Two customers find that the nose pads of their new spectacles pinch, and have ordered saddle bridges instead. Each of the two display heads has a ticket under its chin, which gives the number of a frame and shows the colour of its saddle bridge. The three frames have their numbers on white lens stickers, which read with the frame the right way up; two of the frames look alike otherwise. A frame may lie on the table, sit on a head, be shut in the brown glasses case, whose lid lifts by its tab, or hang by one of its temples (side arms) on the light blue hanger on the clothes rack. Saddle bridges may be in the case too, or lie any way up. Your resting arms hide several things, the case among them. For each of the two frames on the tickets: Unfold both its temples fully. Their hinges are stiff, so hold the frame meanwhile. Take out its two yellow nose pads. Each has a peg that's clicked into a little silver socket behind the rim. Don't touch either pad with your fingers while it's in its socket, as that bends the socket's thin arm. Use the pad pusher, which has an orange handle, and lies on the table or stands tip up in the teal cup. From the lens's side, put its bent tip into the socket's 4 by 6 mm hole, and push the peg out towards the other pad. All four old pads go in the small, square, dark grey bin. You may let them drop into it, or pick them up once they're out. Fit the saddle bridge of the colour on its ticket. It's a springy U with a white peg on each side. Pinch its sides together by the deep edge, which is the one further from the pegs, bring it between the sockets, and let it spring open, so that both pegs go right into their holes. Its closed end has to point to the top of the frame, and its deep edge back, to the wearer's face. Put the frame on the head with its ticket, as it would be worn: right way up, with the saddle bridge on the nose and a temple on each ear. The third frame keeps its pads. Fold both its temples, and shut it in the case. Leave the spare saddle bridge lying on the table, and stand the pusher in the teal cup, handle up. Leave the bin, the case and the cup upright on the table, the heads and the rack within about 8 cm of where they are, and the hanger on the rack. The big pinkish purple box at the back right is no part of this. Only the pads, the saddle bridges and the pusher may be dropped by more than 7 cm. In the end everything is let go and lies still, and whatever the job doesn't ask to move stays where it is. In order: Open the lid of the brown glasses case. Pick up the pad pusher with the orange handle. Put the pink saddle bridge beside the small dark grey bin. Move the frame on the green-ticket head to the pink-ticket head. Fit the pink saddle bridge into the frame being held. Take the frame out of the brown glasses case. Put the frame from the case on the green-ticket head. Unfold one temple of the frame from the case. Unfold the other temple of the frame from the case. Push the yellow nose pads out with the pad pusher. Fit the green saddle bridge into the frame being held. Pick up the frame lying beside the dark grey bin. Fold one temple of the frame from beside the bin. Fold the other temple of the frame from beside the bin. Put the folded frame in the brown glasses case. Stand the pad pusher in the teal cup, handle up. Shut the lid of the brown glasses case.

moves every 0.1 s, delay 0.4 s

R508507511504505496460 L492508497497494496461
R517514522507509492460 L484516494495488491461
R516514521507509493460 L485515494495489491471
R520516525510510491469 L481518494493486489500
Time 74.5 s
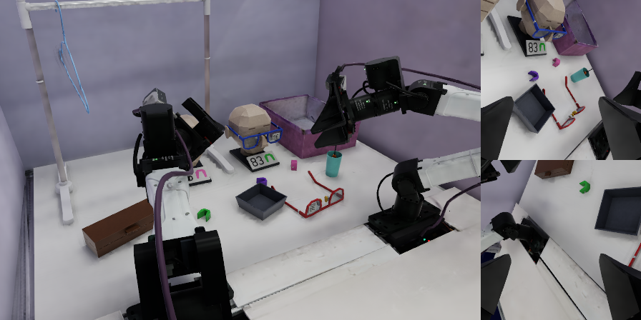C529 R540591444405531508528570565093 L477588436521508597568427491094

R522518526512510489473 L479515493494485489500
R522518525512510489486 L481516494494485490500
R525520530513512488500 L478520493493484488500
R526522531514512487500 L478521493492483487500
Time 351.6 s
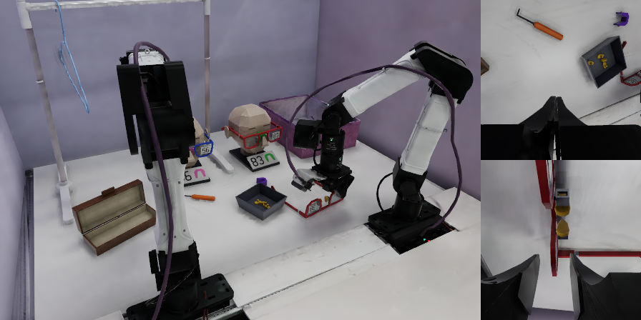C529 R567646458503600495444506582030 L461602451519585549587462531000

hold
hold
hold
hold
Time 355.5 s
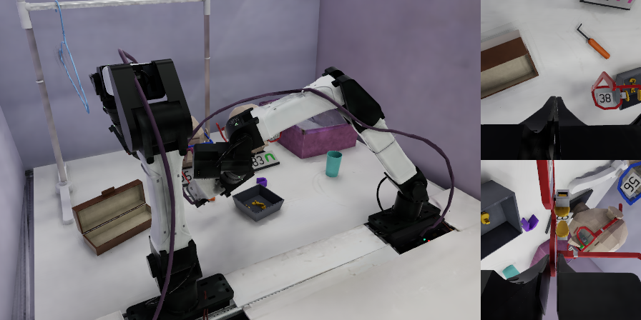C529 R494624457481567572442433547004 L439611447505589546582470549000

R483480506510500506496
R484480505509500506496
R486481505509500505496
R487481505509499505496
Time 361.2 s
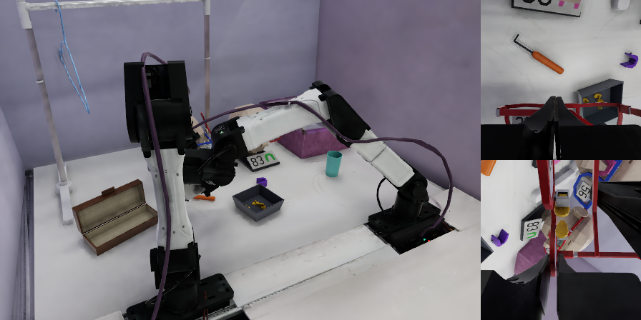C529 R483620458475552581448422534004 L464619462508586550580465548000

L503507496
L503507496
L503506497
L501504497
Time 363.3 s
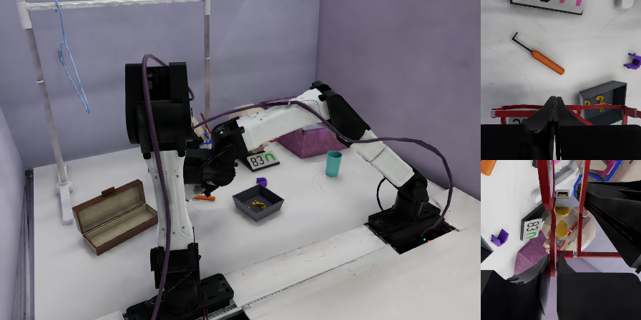C529 R483620458475552581448422534004 L465621461506586551581466549000

L528455515
L533453528503499500500
L533459534
L530468535499496500500
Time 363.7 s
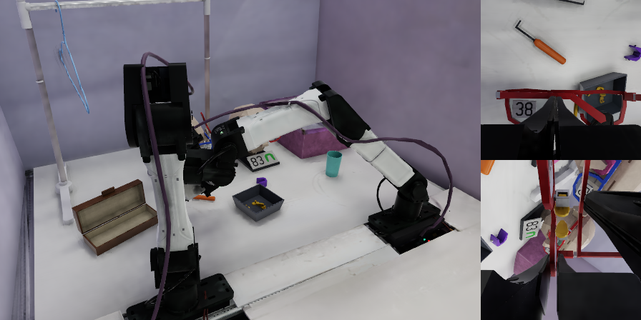C529 R483620458475552582448421533004 L467615457506588548581468549000

L518479534498496501500
L508485534498496501500
L494494531499496501500
L486500528499496501500
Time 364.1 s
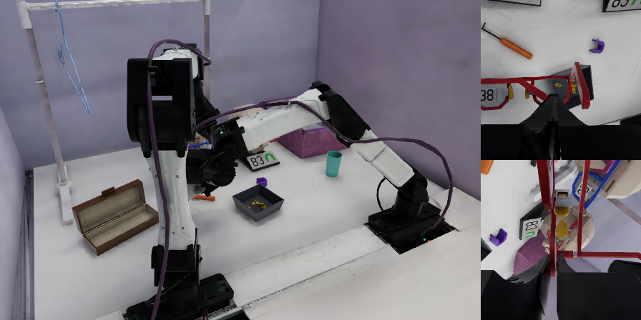C529 R483620458475551582448421533004 L480600466509585551582465545000

L481505518500497501500
L478505512
L474504505502498500500
L475505502
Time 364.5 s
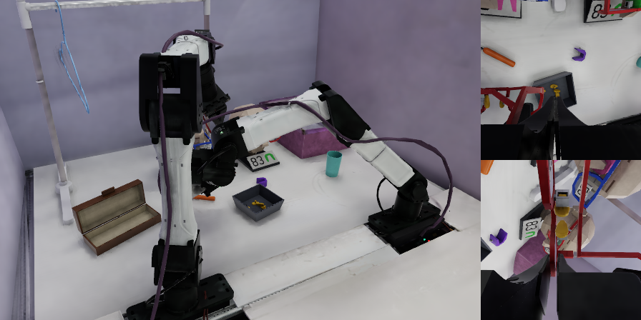C529 R483620458475551582448421533004 L483597475508587549582466546000

L474508497
L474505495504500501500
L474502494507501501500
L476501494508501501500
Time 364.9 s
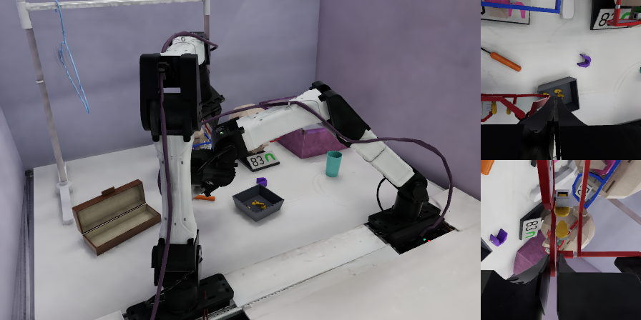C529 R483620458475551582448421533004 L477601476506588547581468550000

L478505493508501501500
L480510493507501501500
L484513494506501501500
L487515495506502501500
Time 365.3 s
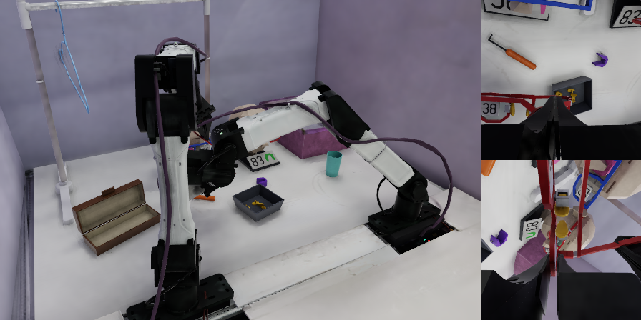C529 R483620458475552582448421533004 L472606471506589545580469551000

L490507500507501501500
L493506502507501501500
L494504504508501501500
L495505503507501501500
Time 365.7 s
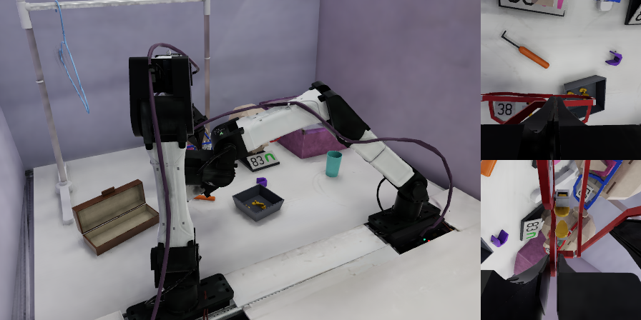C529 R483621458475552582448422534004 L468612466506589545580469551000

L495503503506501501500
L496501505506501500500
L497500505506500500500
L498501505506500500500
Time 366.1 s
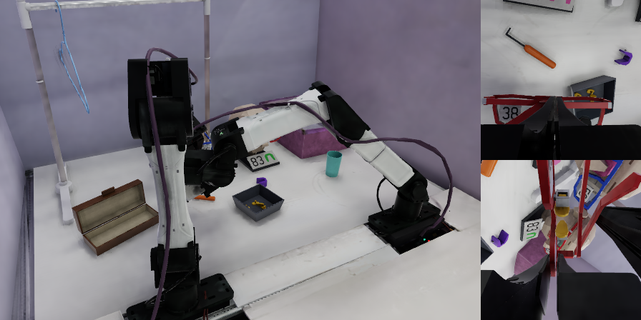C529 R483621458475552582448422534004 L468616463506589545581469550000

L498501504506500500500
L499501503505500500500
R499498500 L500502501504500500500
R499498500 L499501501503500500500
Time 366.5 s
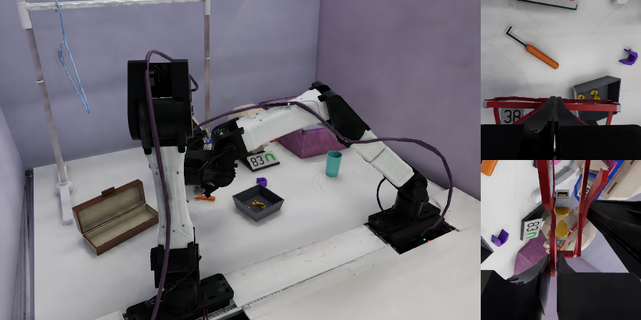C529 R483621458475552582447422534004 L468618463506588546581468550000

R499498500
R499498500
R499498500
R499498500
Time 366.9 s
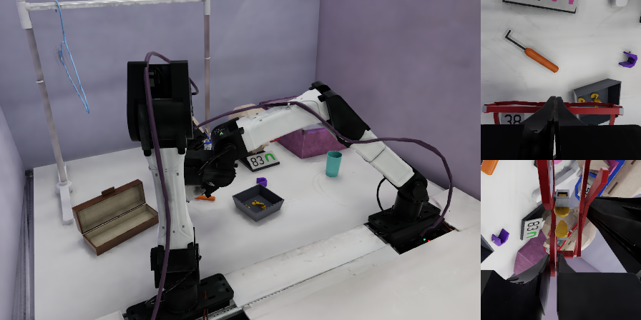C529 R483621458475552581447422534004 L468619463506587549581467549000

R499498500
R499498500
R499498500
R499498500
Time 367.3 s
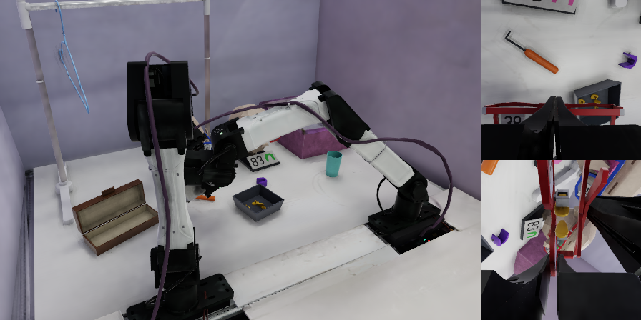C529 R483621458475552581447422534004 L468620463506587549581467549000

R499498500
R499498500
R499498500
R499498500
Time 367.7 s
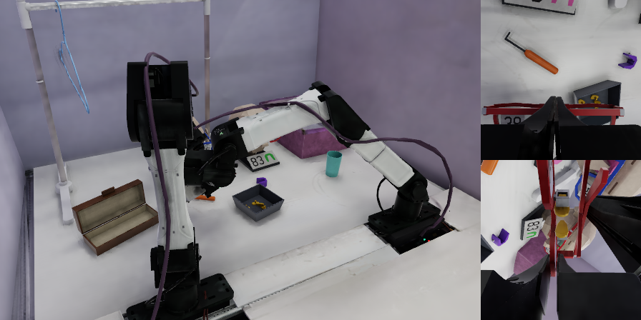C529 R483621458475552581448422534004 L468619463505586550581467549000

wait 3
L499494500
L497489500
L495483500
L493478501
R505501498499492501496 L495480501
R510504496498484502496 L497484503
R514504493497477502496 L495478497501501501500
R506494489495472507496 L493468492502502501500
R495490483492469511496 L488462484502509501500
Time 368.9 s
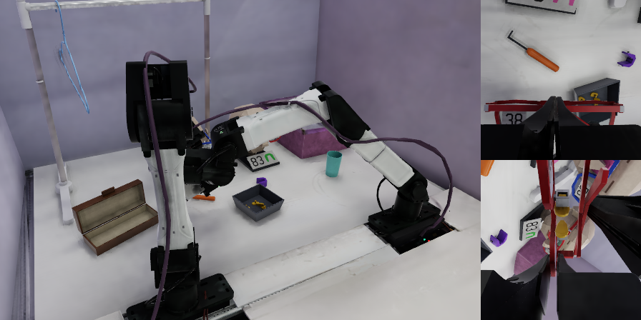C529 R483620458474551582449420533004 L467616462506587549581467549000

R492495480491467511496 L486460476501515501500
R492500477492465509496 L493471467498521500500
R493503476492464507496 L503483461495524499500
R493503476493465507496 L517494458493525497524
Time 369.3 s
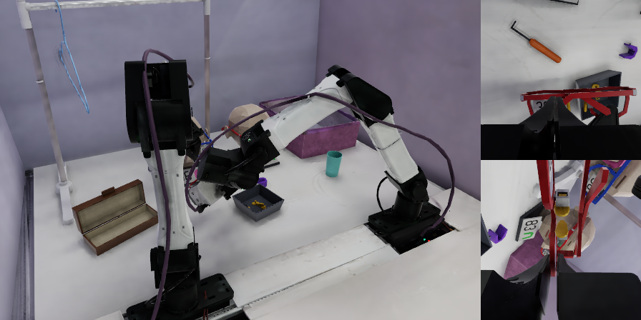C529 R492621460461550577444421523004 L466613459508588547581467548000

R492500477494466507496 L526498459493523496524
R491498480494470507496 L528501462493520496521
R492498481494471507496 L530505461492518496500
R494499482494472506496 L534507461492519496500
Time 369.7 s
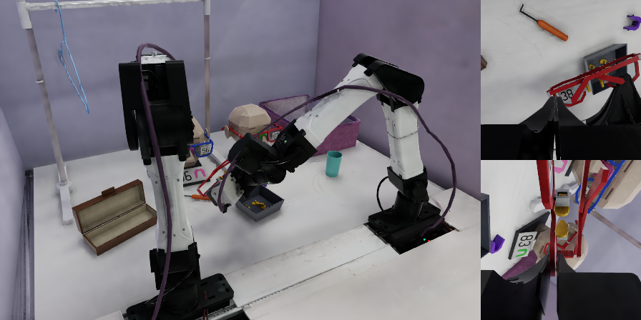C529 R496623457441551562443419513004 L464606449517589541589468533003

R496500482495472506496 L534507462492518496500
R497500480495472506496 L533507462492517496500
R497499479495472506496 L531506466493516496500
R497498479496474506496 L527506469493514496500
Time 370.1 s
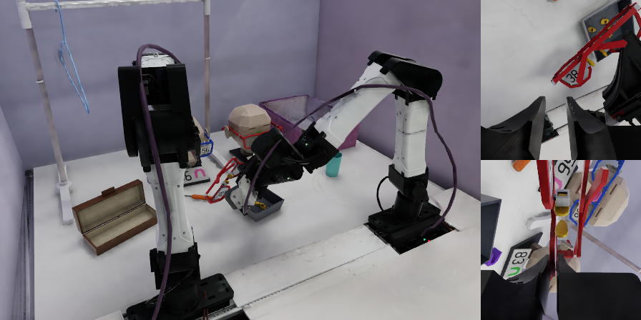C529 R497623455428550547445417505004 L472607438527591532592466520023

R496497479496476506496 L523505474494512496500
R495497480497480505496 L516503482495508497500
R496498480497480505496 L514504487496506498500
R498498481497481505496 L513505490497505498500
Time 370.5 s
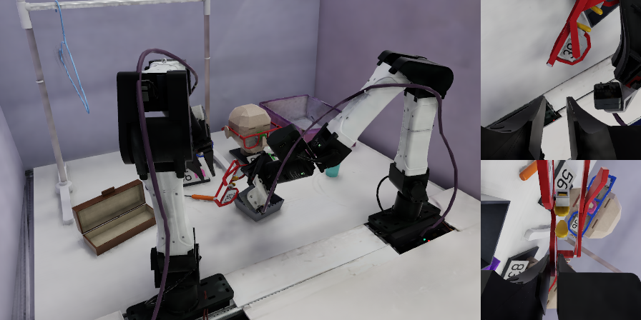C529 R499624454420550534447415498004 L481609428534592521593464508023

R499499482497481505496 L513507491497505498500
R499498482497482504496 L512506493498504498500
R498497482497482505496 L511505496499503498500
R499497482497483504496 L511504497499503498500
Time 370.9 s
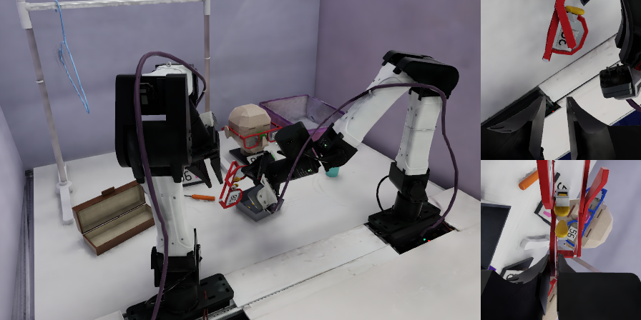C529 R499624452416548525449414494004 L485610423537592515593463503023

R500498482497483504496 L511504498500503498500
R499498482497484504496 L510504499
R498498482497485504496 L508503500
R498498483498487504496 L507501502
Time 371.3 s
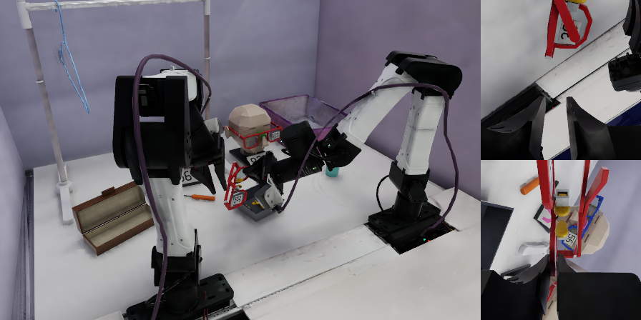C529 R500624452414547518451413492004 L487613420538592512592462500023

R498497483498488503496 L506500504
R498498484498489503496 L505500504
R499498485498489503496 L505500503
R499499486498491503496 L505500503
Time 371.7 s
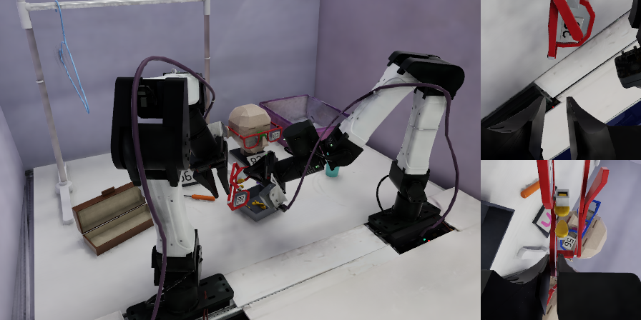C529 R500624452413547514452413490004 L488614419538592511592462498023

R498499488498492502496 L504500502
R497498491498494501496 L503500502
R497498494499496501496 L502500502
R499499497
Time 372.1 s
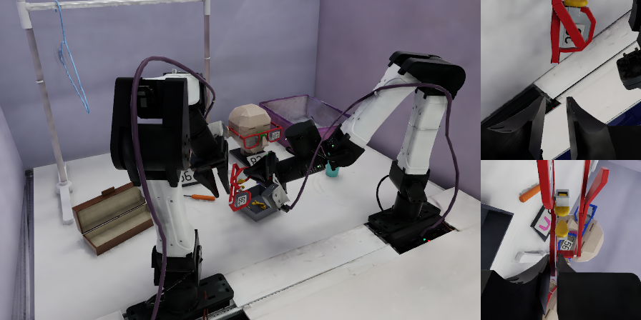C529 R501624450412546510454412488004 L489614419539591511592461498023

hold
hold
hold
R500501501
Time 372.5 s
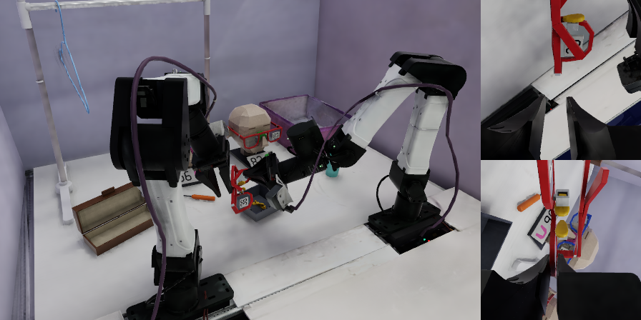C529 R500623447410544504456411487004 L489613420540591512592460498023

R501501501
R500501501
hold
hold
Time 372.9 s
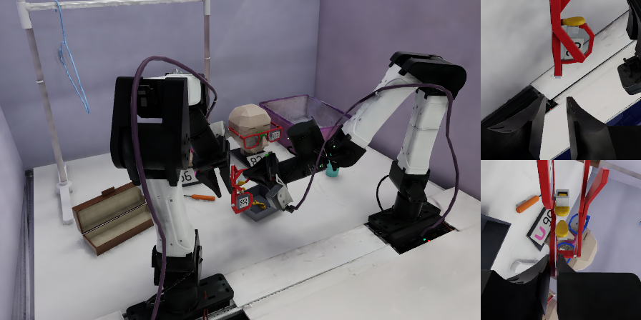C529 R500623447410544504456411487004 L490614420540591511592460499023

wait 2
L500501499501500499500
L502504498503500499500
L503507497504499498500
L503509495505499497500
L505512494503499497500
L506513497503499498500
L508515500
L508516500
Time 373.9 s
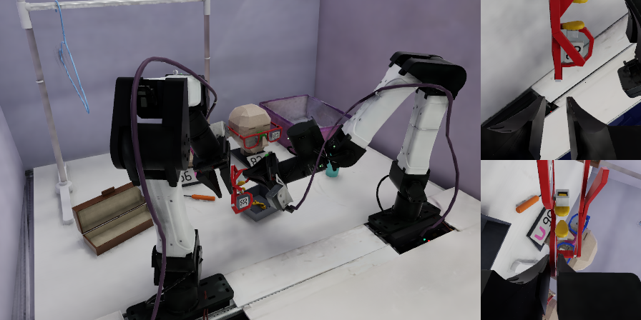C529 R500623447410544504456411487004 L490615420540591513591460498023

L507515501
L505515501
L504514500
L504514500
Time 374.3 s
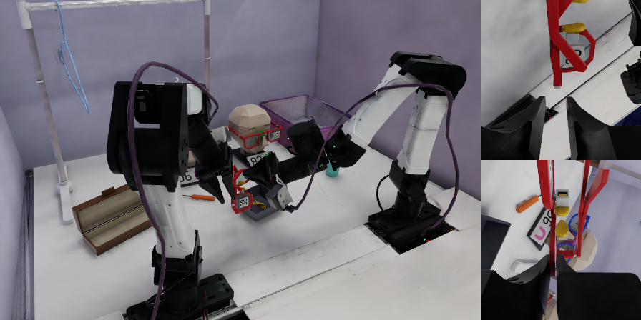C529 R500623447410544504456411487004 L492619420542590515591458497023

L504514499
L504515499
L502514498
L500512498
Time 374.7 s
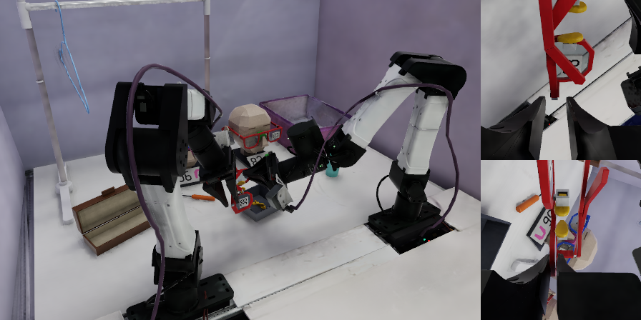C529 R500623447410544504456411487004 L494621420542589516591458496023

L499509497
L498508497
L498508496
L498508495
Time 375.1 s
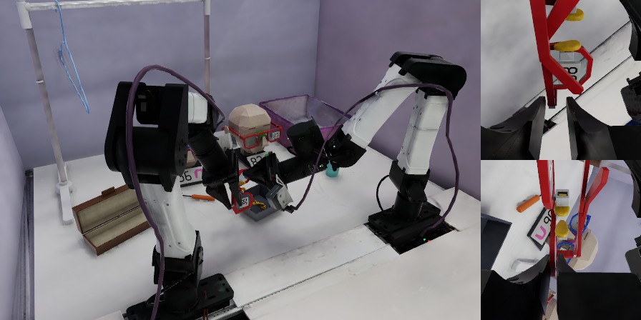C529 R500623447410544504455411487004 L495623421543589517590457496023

L498507496
L498504497
L498502500
hold
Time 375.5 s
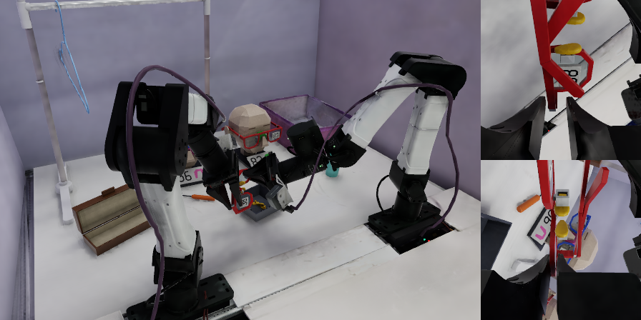C529 R500623447410544504456411487004 L495624421543589516590457497023

hold
L499500500500500501477
L499500499499500500477
L500500499499500500485
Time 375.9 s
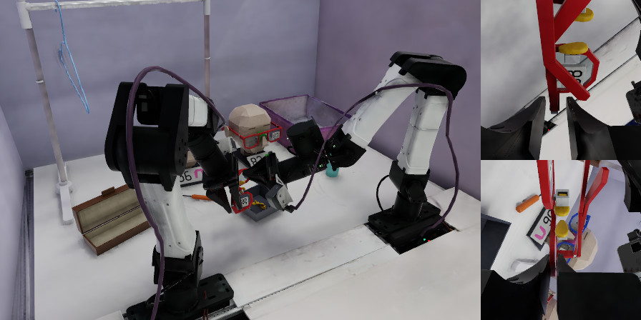C529 R500623447410544504456411487004 L495625420542589516590457497023

L501499500500501499491
L501499500500501499491
L501499500500501499491
hold
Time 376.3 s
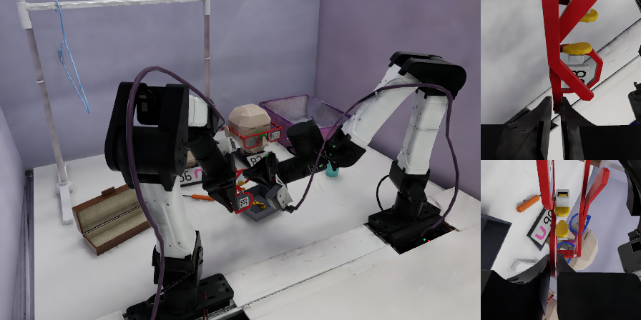C529 R500623447410544504455411487004 L495625420541590516591459498010

hold
hold
hold
R500500500500500500515
R500500500500500500515
R500499500500500500514
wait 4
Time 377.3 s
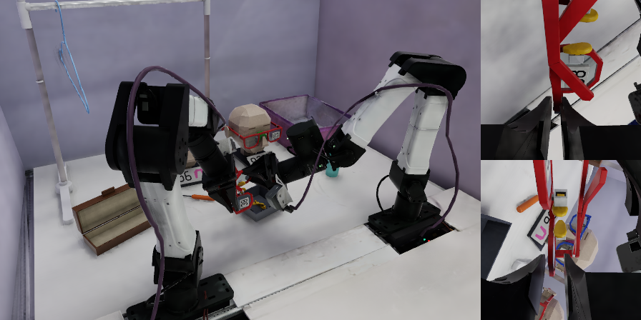C529 R500623447410544504455411487018 L495626420542590515591458497010

R512496499
R523490499
R535486498
R543487498
R531495498 L495499502499491501491
R520505498500500496500 L490498504498483501491
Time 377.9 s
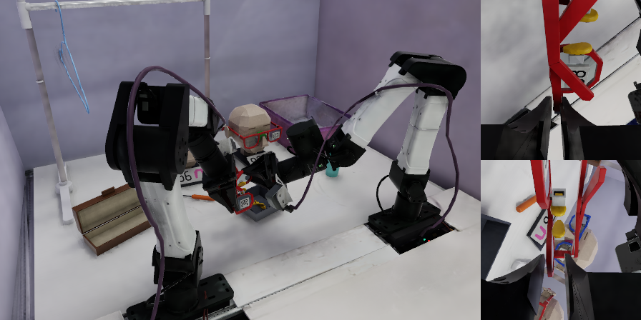C529 R500621447410543504456411487018 L495626420542589515591458497010

R511519497500500493500 L487498505497476501491
R510524497500500492500 L483498506497471502491
R509521497500500493500 L483501505496469502491
R508519496500499494500 L483504504494469502491
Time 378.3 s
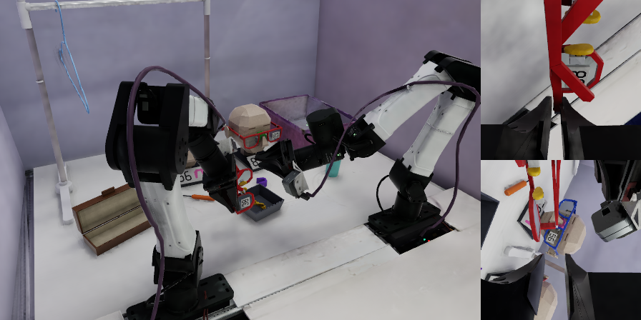C529 R508612448408538505462408488019 L495625420543589515590457500010

R507516496500499495500 L482505505494468502491
R504510498500499497500 L482504507495468502491
R501504499 L482504506495467502491
L482503507496467502491
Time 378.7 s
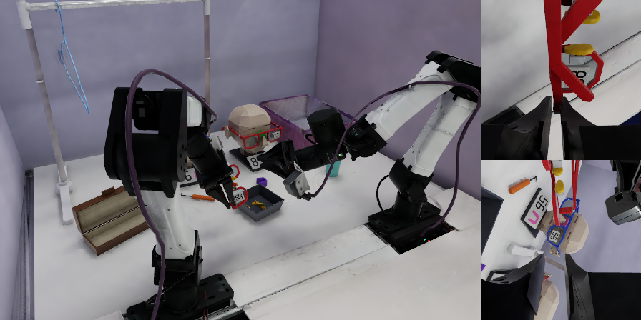C529 R510615448409542505458410488019 L491623421538590523587457523010

L481504507496467503491
R499498500 L480504508496467503491
R492501503493504501513 L480505507495467503491
R484504506487508501513 L479505507495466502491
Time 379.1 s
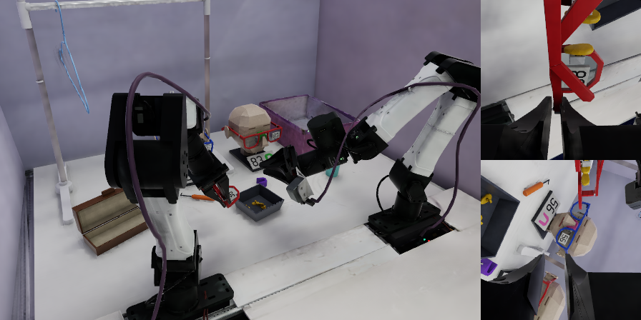C529 R511618447411545505455412487019 L488623422531591527578459548010

R477505509481512502510 L479505506495466502491
R471497512478515505500 L479505505495466502491
R468490515476517508500 L479505504495466503491
R468489517476518508500 L479505503494466503491
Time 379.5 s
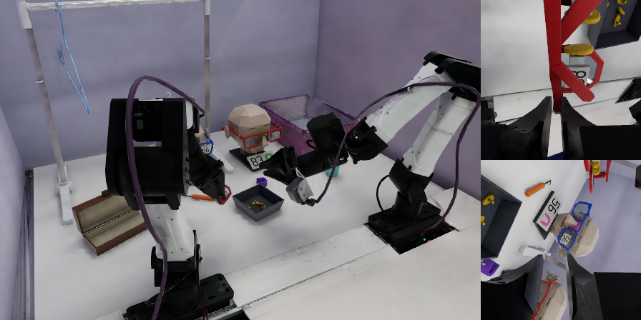C529 R511622447412548505452413492031 L484622423523592531562462569010

R469491517476518508500 L478505503494466503491
R469493516476517507500 L477505503494466503491
R470495516475517507500 L476503504495466503491
R470496517475517506500 L476502504495466503491
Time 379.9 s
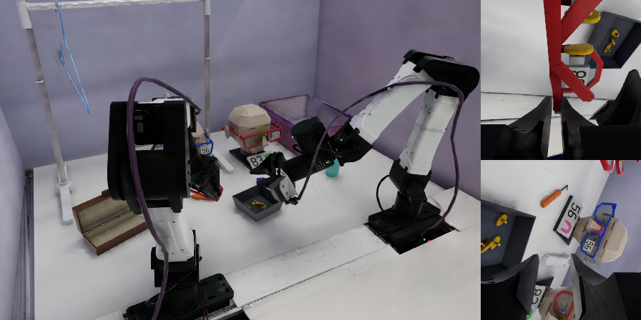C529 R504626449414551507451414516032 L481621425514593532541465584010

R471498516475517506500 L476501505495465504491
R471499514475516505500 L475499506495465504491
R472502513475516504500 L473498507495465504491
R473503513474516503500 L471499508495466504491
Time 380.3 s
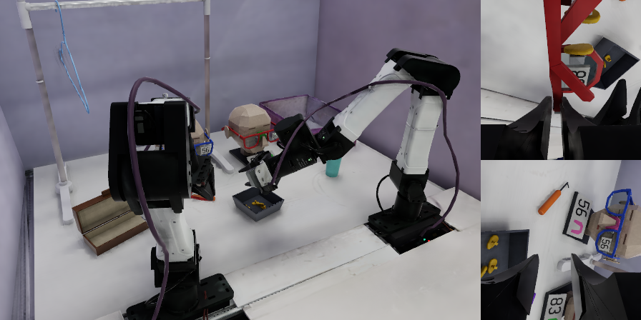C529 R496628453414550510458419542032 L477622425506595529516470594010

R473503513474516503500 L462502509493466502491
R474503513474515503500 L454505510491467500491
R475504512475515503500 L447508511491469499491
R476504511475514502500 L447511511491471499491
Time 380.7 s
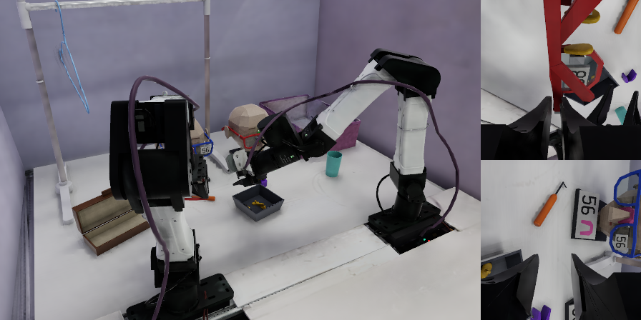C529 R489630456415551513468430564032 L474622426499597525489475596010

R481502508481511502500 L461510507493479499491
R481501508481510502500 L464512507495480500491
R481501509481510502500 L464515508497479501491
R482500509483509502500 L466514508498481501491
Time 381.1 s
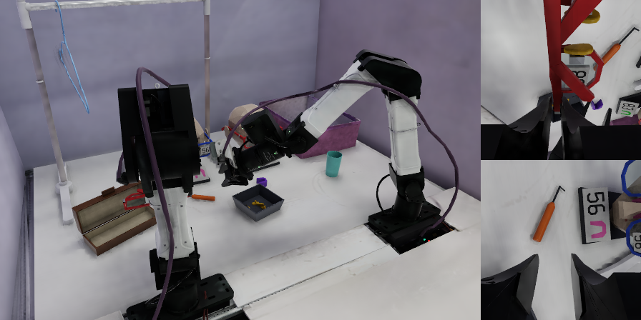C529 R481633459416553515481447582032 L460624430495599516460484590010

R481500511483510502500 L462516511499480502491
R483501509484509502500 L462515513500480503491
R482500509484509502500 L462515514500480503491
R487498507488507502500 L470510511500485504491
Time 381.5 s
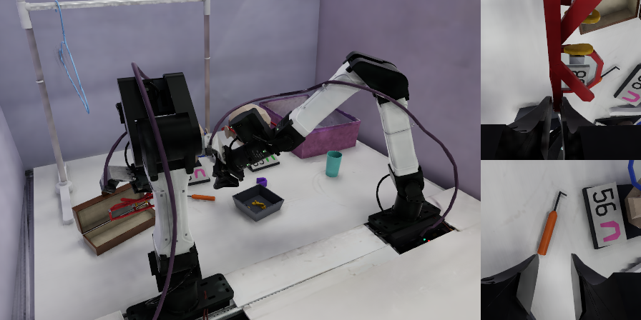C529 R476635461418555515490461592032 L452628431496600509444491582010

R486498509487507502500 L479505508500490504491
R484498509486508502500 L486501505500493505491
R481498510485508502500 L488500503500495505491
R486498509488507502500 L489501501499495504491
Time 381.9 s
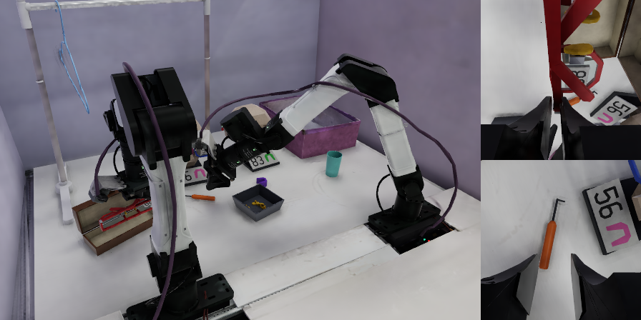C529 R472637462419557515499474596032 L444633433496600507432493573010

R490498508490505502500 L490501500499496504491
R490497507491505502500 L491501500499497504491
R488496508491505502500 L492501499499498503491
R486495509491505502500 L494501499
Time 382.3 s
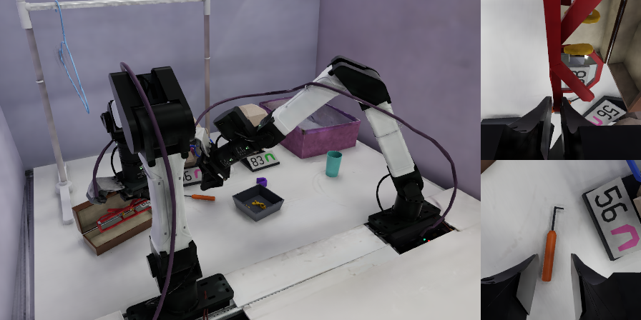C529 R468639464420558514507485599032 L443633435495600508430491571010

R487495509491505502500 L497500499
R489496508492504502500
R492496507494503502500
R495495506496502501500
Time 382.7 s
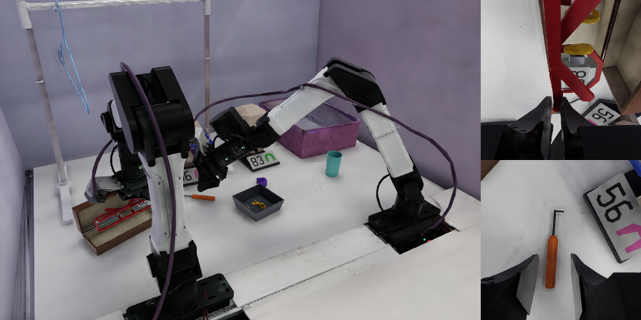C529 R467640464421559514512493599032 L441633435492599507428490569010

R495493506498501502500
R494491506
R494491506
R495492506
